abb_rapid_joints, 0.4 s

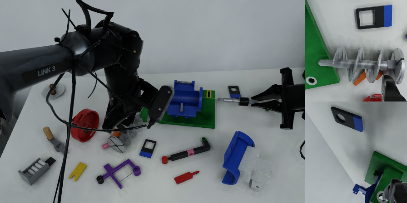R joints -11 118 -62 79 48 12, 433 -222 70, 45 66 -60, -86 15 -48, 11. L joints -31 114 -89 4 67 82, 348 102 106, 9 6 -99, -90 43 -6, 22. Camera -12 20 547, 69 4 -72, 0 -100 -5
T_ROB_R: MoveAbsJ [-10.7,117.6,-61.8,79.4,47.8,12.3], vmax, fine, tool0;
T_ROB_R: g_MoveTo 10.6;
T_ROB_L: MoveAbsJ [-31.1,114.0,-88.7,4.3,66.6,81.9], vmax, fine, tool0;
T_ROB_L: g_MoveTo 22.2;

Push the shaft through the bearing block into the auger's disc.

T_ROB_R: g_MoveTo 0.0;
T_ROB_L: MoveAbsJ [-33.7,117.5,-91.4,13.0,67.5,90.2], vmax, fine, tool0;
T_ROB_L: g_MoveTo 21.7;
